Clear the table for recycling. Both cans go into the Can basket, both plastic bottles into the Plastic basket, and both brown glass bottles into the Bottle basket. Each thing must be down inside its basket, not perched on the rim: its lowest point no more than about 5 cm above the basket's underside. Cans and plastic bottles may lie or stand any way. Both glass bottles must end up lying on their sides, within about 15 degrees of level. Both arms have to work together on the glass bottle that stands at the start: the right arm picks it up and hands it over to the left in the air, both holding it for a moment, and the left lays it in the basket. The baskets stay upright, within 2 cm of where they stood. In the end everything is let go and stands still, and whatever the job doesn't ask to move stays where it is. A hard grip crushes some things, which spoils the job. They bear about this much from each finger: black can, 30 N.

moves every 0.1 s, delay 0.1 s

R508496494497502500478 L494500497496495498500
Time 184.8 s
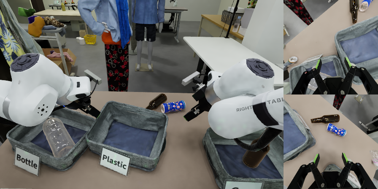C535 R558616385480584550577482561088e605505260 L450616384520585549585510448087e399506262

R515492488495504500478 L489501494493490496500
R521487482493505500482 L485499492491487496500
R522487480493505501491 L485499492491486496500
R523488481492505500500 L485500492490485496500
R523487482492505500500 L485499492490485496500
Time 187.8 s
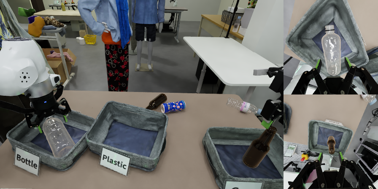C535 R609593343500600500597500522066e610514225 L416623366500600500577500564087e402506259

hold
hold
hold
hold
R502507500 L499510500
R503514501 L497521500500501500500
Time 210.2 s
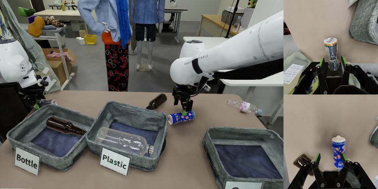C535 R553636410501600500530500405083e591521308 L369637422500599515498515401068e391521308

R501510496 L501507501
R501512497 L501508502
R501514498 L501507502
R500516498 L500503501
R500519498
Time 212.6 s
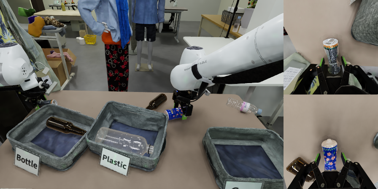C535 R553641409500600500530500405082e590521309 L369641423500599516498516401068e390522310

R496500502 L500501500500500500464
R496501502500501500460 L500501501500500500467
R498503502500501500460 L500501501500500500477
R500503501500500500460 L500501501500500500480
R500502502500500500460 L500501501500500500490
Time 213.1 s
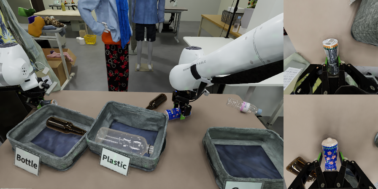C535 R552641409500600500529500404064e590522309 L369641423500599515498515401033e390522310

R500501501500500500460
R500502501500500500460 L500501501
R500492501500500500460 L500492501
R500482501500500500461 L500482500
R501466499499497499461 L503467498500502500500
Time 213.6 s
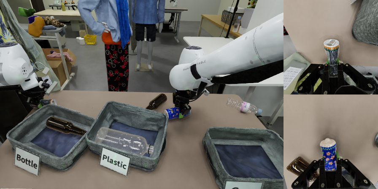C535 R552640410500600500529500404039e590521308 L369639423500599516498516401026e391522309

R503459497499495499490 L506459496500505500500
R506461495499494499490 L510461494500506499500
R510467492499494499490 L512467493500505499500
R511478492499495499490 L511478495500504500500
R509485493500497499490 L510485495500503500500
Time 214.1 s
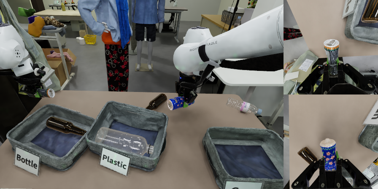C535 R555621407501600498538498408039e593516302 L373621422502599517490517402026e392517302

R505496496 L505495496
R502500499 L501499497
hold
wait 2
L510489495500497499500
L520479492500494499500
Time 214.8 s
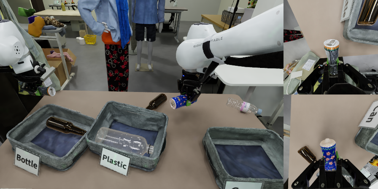C535 R556619406502600498540498408039e594515299 L375618421503599517489517402026e394515299

L523477490499495499500
L522481490499495499500
L522485490499494498500
L527481489499494498500
R502498498 L530482487499493498500
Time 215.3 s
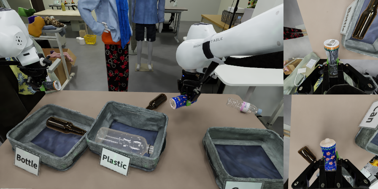C535 R557619406502600499540498408039e594515299 L387608417504599516499516401026e397512292

R504496497500499499490 L529486488499493498500
R505494495 L530490488500494498500
R512488487499496500490 L531491488500494498500
R519484480499494500490 L531493486499493498500
R524481477499494500490 L531496487499493498500
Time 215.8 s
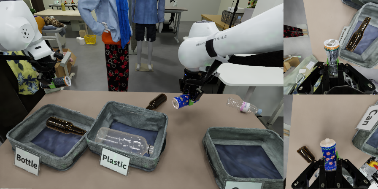C535 R560616403503600498543497410039e595513296 L403601411506598516512516402026e400509284

R523488476499494499490 L532498488499494499500
R524495476499494499490 L532500487499494499500
R525497476499494499490 L532502486499493498500
R526496476500494500490 L531502487500493498500
R526498475499494500490 L532502487500493498500
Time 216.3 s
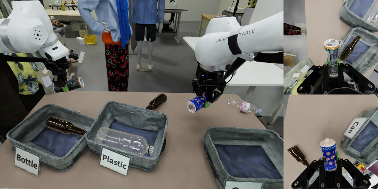C535 R573610392505600497553495415039e600508283 L420600404508598515524513404026e403508279

R526501475499494500490 L533502487499494498500
R525502476499494499490 L532502488499494498500
R525502476500494499490 L531502488500493498500
R525503476500494500490 L532503487500493499500
R525503476500494500490 L533503487499494499500
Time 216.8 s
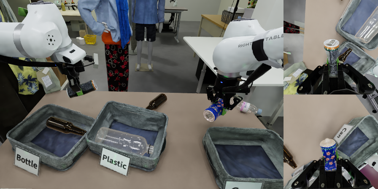C535 R586611380507600496562492422039e604506272 L438601398510598516536511407026e405507276

R525503475499494500490 L532502488499494498500
R524503476499494500490 L530502489499493498500
R525502476499494500490 L531503488499493498500
R525502476499494499490 L532502488500494499500
R525503475499494499490 L533502488500494498500
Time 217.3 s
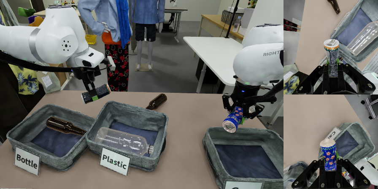C535 R600612368508600495570490429039e608505260 L455603391512598515547508412026e407507274

R525503475499494500490 L532502488499493498500
R525505475499494500490 L531503488499493498500
R524507476499494500490 L532503489499494499500
R523512477499494500490 L533503489499494499500
R522516479499494500490 L532502490499493498500
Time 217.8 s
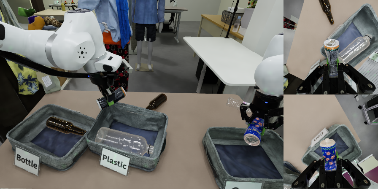C535 R613615356510599493577488438039e611506249 L472604384514598515557505418026e409507274

R519522482499494500490 L532502490499493498500
R515526484499494500490 L532503488499494498500
R511531489500495500490 L533502489499494499500
R507534493500495500490 L533502490499493499500
R503533498500496500490 L533502490499493499500
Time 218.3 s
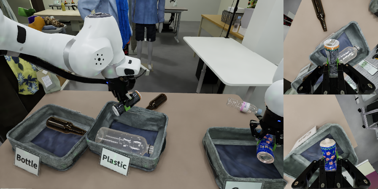C535 R621627348512599493583486446039e612507247 L489605378515598514566500425026e411508276

R501529499 L533503489499494498500
R500521500 L532502489500494498500
R500516499 L532502489499494499500
R500508500500500500521 L532502490499494499500
R500502500500500500521 L533502490499493499500
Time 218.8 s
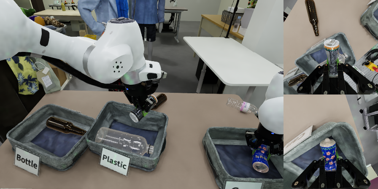C535 R622639348512599493584486448039e611505255 L506606372517597514575497433026e415510281

R499488501500498501521 L532502490499493498500
R498477502499496501513 L533502489499494498500
R499469506499491502500 L533503490499494498500
R501470510498486503500 L533503490499493499500
R506473514498485504500 L534502489499493499500
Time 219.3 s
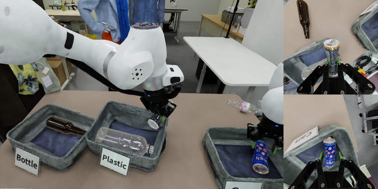C535 R622630350512599494589486457059e612506251 L523607366519597514582492443026e419512286

R508474516498485504500 L533502489499494499500
R509476519499485503523 L532502489499494499500
R510479520499485503523 L532502490499494499500
R512483523499485503520 L533502490499493499500
R514486524499485503511 L533502490499493498500
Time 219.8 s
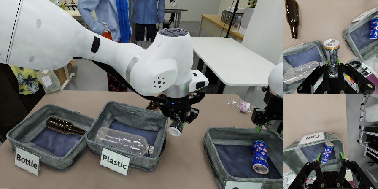C535 R627617360510599495598490485076e613506254 L540608359521597514587488453026e426516292

R514492526498485503500 L532503490499494498500
R514496527498485503500 L532502490499494499500
R515500529499485503500 L533502490499493499500
R515502528500485503500 L534502489498493499500
R516505528500485503500 L533502490499494499500
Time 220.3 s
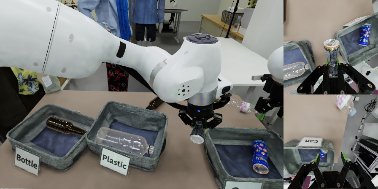C535 R636613375508600496599493513083e613506267 L557610352523596514592483464026e435523296

R516507528499485503500 L532502491499494499500
R515509528499485503500 L533502490499493498500
R515510528500485503500 L533503490499493498500
R515510528501485502500 L532503491499494499500
R516510527500485502500 L533503490498494499500
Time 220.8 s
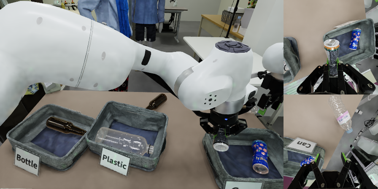C535 R644617389505600497591497541083e611508284 L574611346525596513595479475026e446531298

R515510527500484502500 L533505490498493499500
R516510528500485503500 L532508491499493499500
R516510527501485503500 L530514491499494499500
R516511527500485503500 L529517492499494499500
R513510523500487502500 L523523495499493498500
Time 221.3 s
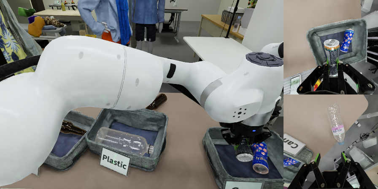C535 R653623403503600499576499565083e610514299 L591616340526596512596476487026e458543298

R510508520500489502500 L519526496499493498500
R507506515501491501500 L511524498499495499500
R506505512501493501500 L507521500500496499500
R505506509500495501500 L503516501
R504506509500495502500 L502516500500498499500
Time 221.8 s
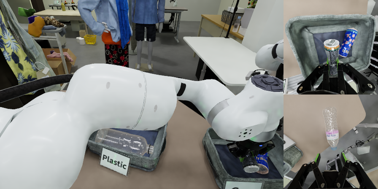C535 R658627412502600499563499577083e611520309 L597628338527595513596473496026e465552297

R503505507500496501500 L500513501
R502503505501497501500 L501511501
R501504503 L500508500
R502505503500498501500 L500507500
R501507502 L500507501
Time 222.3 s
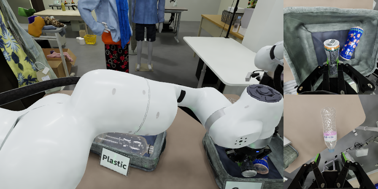C535 R659630414501600500559500581082e612522312 L598634338528595512596473497026e465554297

R499507502500498501500 L501508501
R499503501 L501508501
L501508501
L500504501
hold
